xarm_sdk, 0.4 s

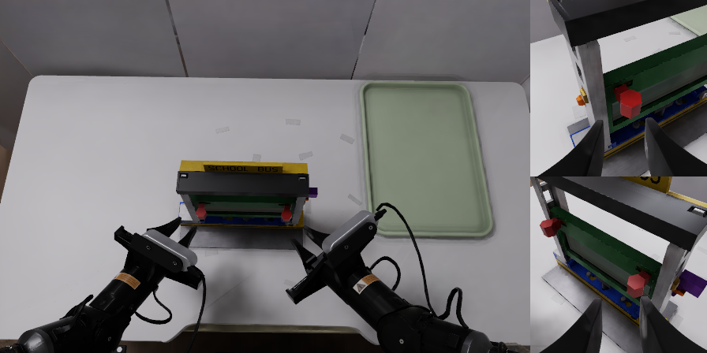R 217 -64 201, 68 57 -45, 64 -77 -1, 24. L 235 139 166, 78 -44 -45, -49 -87 0, 26. Camera 32 2 929, 37 0 -93, 2 -100 1
right.set_servo_cartesian([216.6, -63.9, 201.5, -179.3, -63.0, 39.3])
right.set_gripper_position(200)
left.set_servo_cartesian([235.3, 139.0, 166.4, -179.8, -63.4, -29.4])
left.set_gripper_position(224)

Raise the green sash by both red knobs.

right.set_servo_cartesian([228.9, -64.4, 180.5, -179.3, -64.2, 32.6])
right.set_gripper_position(210)
left.set_servo_cartesian([235.1, 135.7, 169.1, -179.0, -64.3, -31.0])
left.set_gripper_position(218)
